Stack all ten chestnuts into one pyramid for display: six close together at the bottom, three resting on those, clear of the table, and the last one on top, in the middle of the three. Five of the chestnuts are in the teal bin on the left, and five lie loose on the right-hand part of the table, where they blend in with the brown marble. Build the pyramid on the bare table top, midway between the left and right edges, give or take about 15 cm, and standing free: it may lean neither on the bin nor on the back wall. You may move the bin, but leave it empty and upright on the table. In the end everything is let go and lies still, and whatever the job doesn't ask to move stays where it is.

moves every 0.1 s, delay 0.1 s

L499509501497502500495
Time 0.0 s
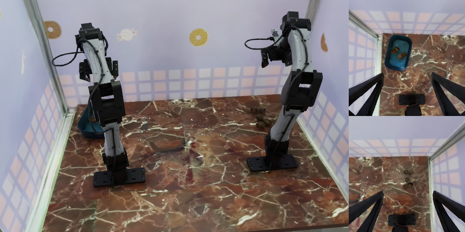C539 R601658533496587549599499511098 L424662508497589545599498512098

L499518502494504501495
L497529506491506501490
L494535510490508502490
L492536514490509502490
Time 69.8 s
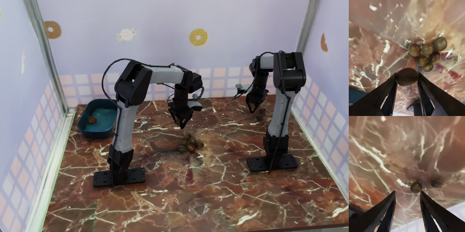C539 R592720536499600498559502580049 L503715499498600498556500417043

R520507500499500499500 L517501485500496498500
R518507500499501499500 L515502486500497499500
R515505499 L513502487
R512506499 L511504490
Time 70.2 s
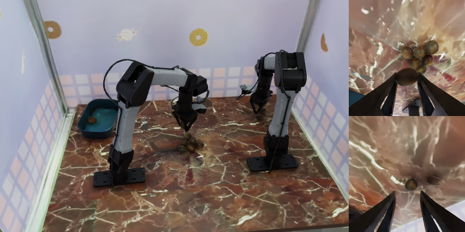C539 R597722537499600498561502579049 L507716496498600499557500418043

R511507499 L510505492
R509507498 L508504493
R508507497 L506505493
R507508497 L505506494
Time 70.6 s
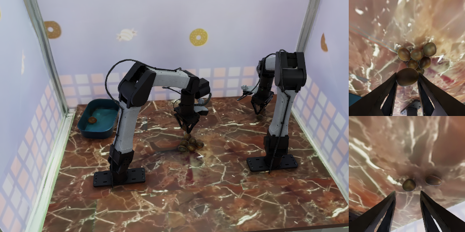C539 R598724537499600498561502579049 L508718495498600499558500419043

R507507497 L505505494
R506505497 L505502494
R506503497 L505500494
R506501498 L505499494
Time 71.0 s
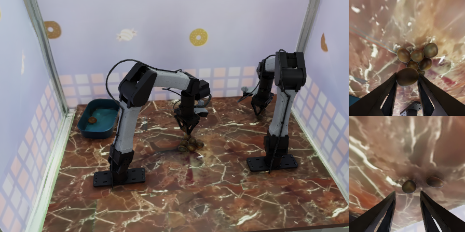C539 R598725537499600498561502579049 L508720495498600499558500419043

R506501498 L505499494
R506501498 L505498495
R506501498 L505498495
R506501498 L505498496
R506501498 L504498496
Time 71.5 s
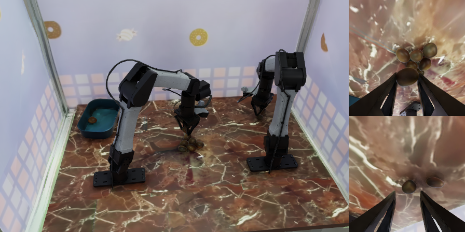C539 R598726537499600498561502579049 L509720495498600499558500419043

R505501498 L504498497
R503501498 L504498497
R502500499 L504498497
L504498497
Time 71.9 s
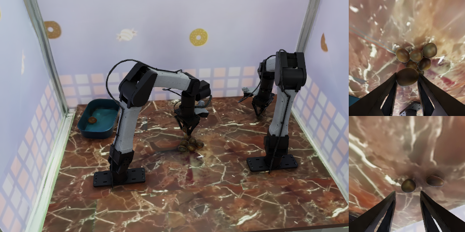C539 R599726537499600498560503580049 L509720495498600499558500419043

L504498497
L503498497
L502498498
L502499499
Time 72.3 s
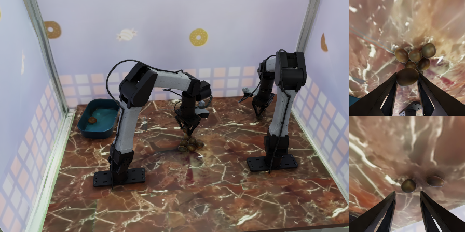C539 R599726537499600498560503580049 L509720494498600499559500419043

L502498499
L502498499
L502498499
L501498499
L501498500
hold
L501498500
L501498500
hold
R502504500 L501503499
R504508499 L501508498
R503511498 L500512498
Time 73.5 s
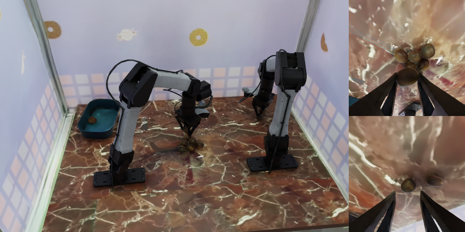C539 R600726537499600498561502579049 L510720494499600499559500419043

R501513497 L498514496
R499510498 L498511497
R499509498 L498511497
R499509499 L498512498
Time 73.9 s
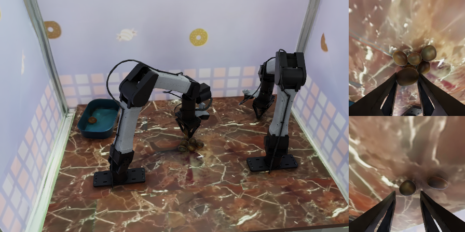C539 R600729536499600498561502579049 L510723494500600500559500419043

R500509498 L498513498
R500510498 L497513497
R499510498 L498513497
R499510498 L498514497
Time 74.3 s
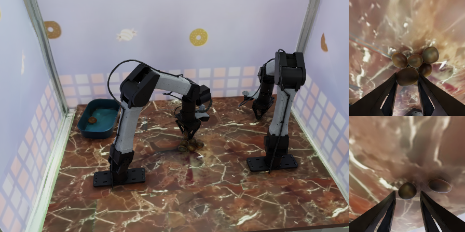C539 R600732537499600498561502579049 L510726494500600500559500419043

R499507498 L498511497
R499505499 L497508497
R499503499 L497505498
R500503499 L498505498
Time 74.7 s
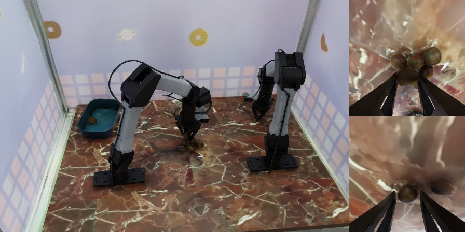C539 R600733536499600497561503579049 L510727494500600499559500419042

R499502499 L498504498
R499502499 L499503499
R499502499 L499503499
R499502499 L499503499
R499502499 L499503499
R500502499 L499502499
L499502499
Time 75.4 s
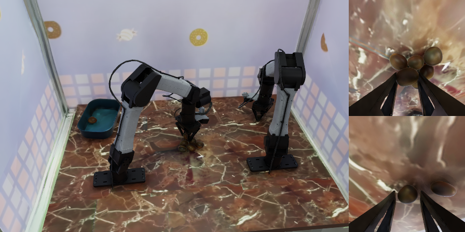C539 R600733536499600497561503579049 L510728494499600499559500419042

L499502499
hold
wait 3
R500500500500500500495 L499501499500500500514
R500500500500500500495 L500500500500500500511
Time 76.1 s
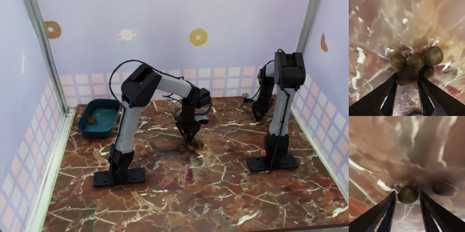C539 R600733536499600497560503580047 L510728493499600499559500419047

R500500500500500500490 L500499500500500500506
R500500500500500500490
R500500500500500500490
R500500500500500500490
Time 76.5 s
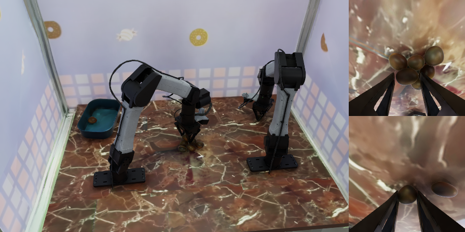C539 R600733536499600497560503580037 L510729493499600499559500419054

R499500500500500500490
R500500500500500500495
R500500500500500500495
R500492504502500500495 L503490502501500498500
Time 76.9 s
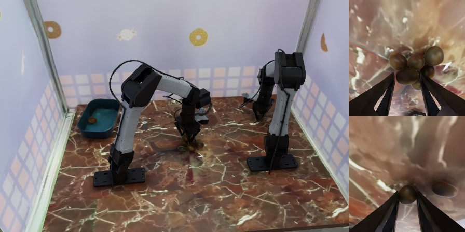C539 R600733536499600497560503580036 L510729493499600499559500419054

R500484508504500499505 L506482505503500496500
R500474508504500499500 L507471506503500496500
R500463510505500499500 L507461506503500496500
R491459514507500500500 L502459518503501496500
R482459517508500500500 L496462529504501496500
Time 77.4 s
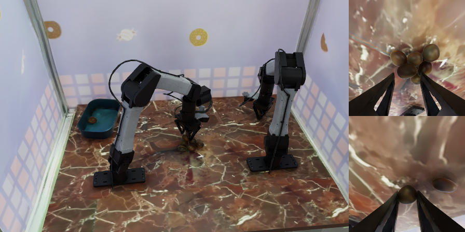C539 R600729536499600496560504580036 L510723493497600497559499419054

R473466515507501500500 L488470537503503497500
R468471513506502500500 L481476542502504498500
R467473511506503500500 L477483541502505500500
R467474510506504500500 L476489539501506501500
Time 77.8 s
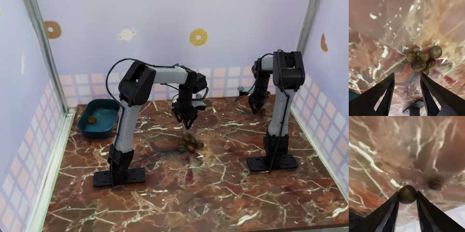C539 R592723537500600497558502582036 L505715505500600499559499420054

R466475508506504500500 L473493537500507502500
R466476506505504501500 L471492537500507502500
R466477505505504501500 L469492536501507502500
R466477504505505501500 L467492535501507503500
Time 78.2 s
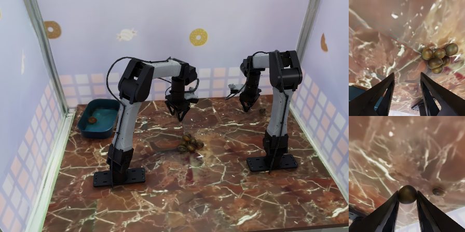C539 R581720537501600498557502582036 L496714514498600496557498418054

R465479501505505501500 L465494533501507503500
R465481499504505501500 L463495533501507504500
R465483497504504501500 L460496531501507504500
R465483497504504501500 L459497529501507505500
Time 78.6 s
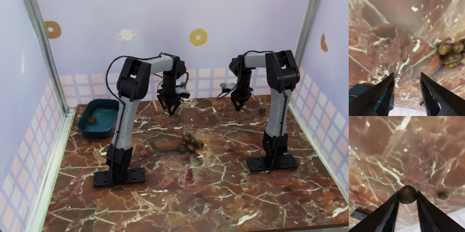C539 R570718535501600498557501582036 L486713523496600494555497416054

R466484495503504501500 L457497527500507505500
R466485494503505501500 L456497525500507505500
R467487492503505501500 L454497524500507505500
R467488490502505501500 L453497522500507505500
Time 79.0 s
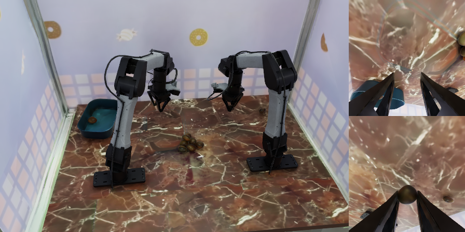C539 R560716531501600499557500582036 L473713530493599492553497415054

R468488488502504501500 L453498518500508505500
R467488488502504501500 L452498515500508505500
R468490486501504501500 L452498509500507505500
R468490485501505501500 L451499503499507506500
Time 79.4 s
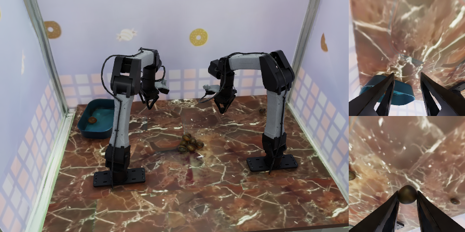C539 R551715525501600499557500582036 L460714534490599492550498413054

R469491484501505501500 L450500499499507506500
R469491482501505501500 L450500496498507506500
R470491481501505501500 L449496497500507505500
R471492480501505502500 L449494498501507505500
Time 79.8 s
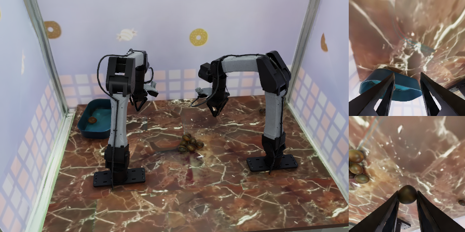C539 R542715518502600498557500582037 L446717532486598487547495412054

R472492479501504502500 L448492497501507505500
R472492477501504502500 L448491497501507506500
R472493476501504502500 L449492497501507506500
R473493475501505502500 L449493497501507506500
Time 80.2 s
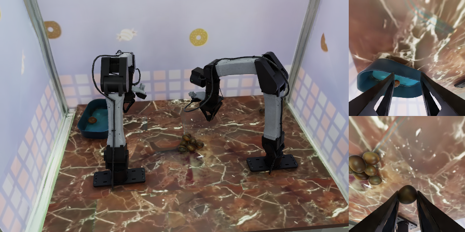C539 R535715510503600498556500583037 L432718531483597486544495411054

R474494475500505502500 L449493495501507506500
R474494474500505502500 L449493493501507506500
R474494474500504502500 L450493492500507505500
R474493474501504503500 L451492492500507505500
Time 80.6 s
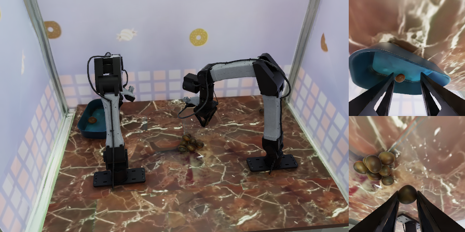C539 R529716501504600498556499583037 L418720530480597486542495409054

R476494475501504503500 L453493493500507505500
R479495477501505502500 L458495493500506505500
R482495481500505502500 L465496493499506505500
R482496484500504503500 L471498493499506505500
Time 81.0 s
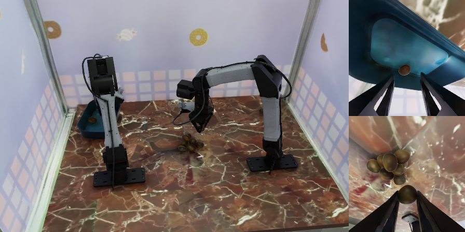C539 R525717493505600498557499582037 L406720529477596487539497408054

R482496486500504504500 L475499494498505504500
R483497487501503504500 L478500493498504504500
R485497490501503503500 L480500494498503504500
R488498492500503503500 L483502495498503503500
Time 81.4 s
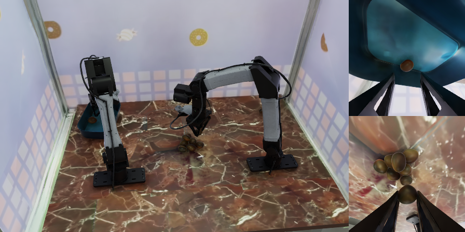C539 R522718489504600499557498582037 L401721529475596488536498407054

R488500493500503503500 L484504495498502503500
R489499494500502503500 L486505495498501502500
R492502494 L488507494498501502500
R494504496 L490510494497501502500
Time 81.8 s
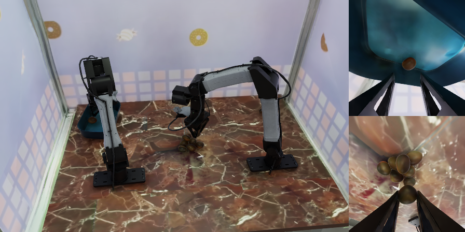C539 R520719488503600500558499581037 L399721529474596489535499406054

R496504496 L491509494497501502500
R498503495 L491507494497501502500
R498501495 L491504494498501502500
R498500495 L491503494
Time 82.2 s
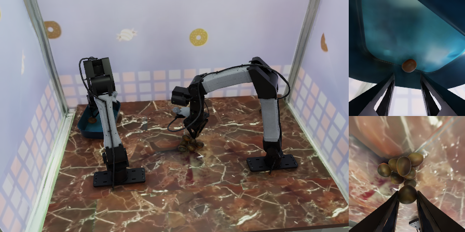C539 R520719488502600500558499581037 L399723529474596489535499406054

R498500495 L491502494497500502500
R498500495 L491501495
R497500495 L491501495
R497500495 L490500496
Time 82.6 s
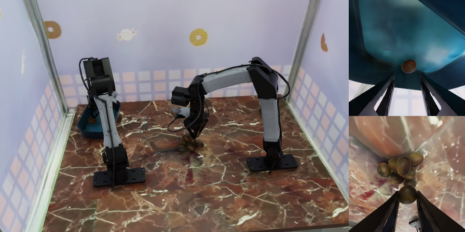C539 R520720488502600500558499581037 L399724529474596488534498406054

R498500496 L490500497
R498500497 L491500497
R498500497 L491500497
R498500497 L490499497
R498500497 L491499497
R498500497 L491499497
R499499498 L490499497
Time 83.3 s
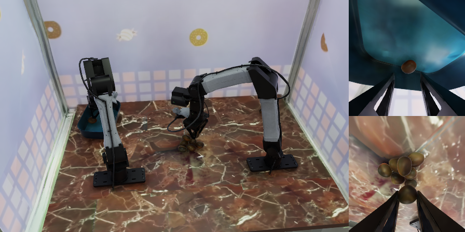C539 R520720488502600500559499581037 L399724529474596488534498406054

R499499499 L490499497
L491499497
L491499497
L490499497
L490499497
R499503498 L486501493502500494500
R498506496 L482503490505500487500
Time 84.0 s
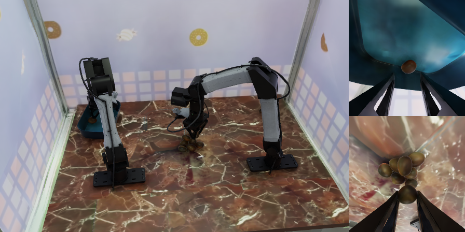C539 R519720488502600500559499581037 L399724528474596488535497406054

R499510496 L486506490504501488500
R502512497 L496508495503502492500
R503513499 L506508500502503496500
R503511499 L509508501501503497500
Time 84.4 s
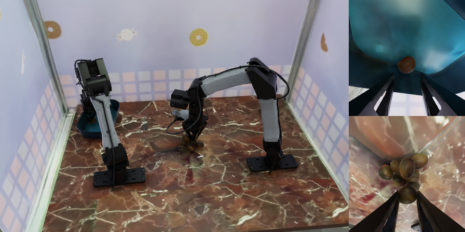C539 R518723487501600500559499581037 L395727526484598491537497407054

R502508499 L508506501500503498500
R502508499 L506506501
R502509499 L503508500
R503508499 L502509499
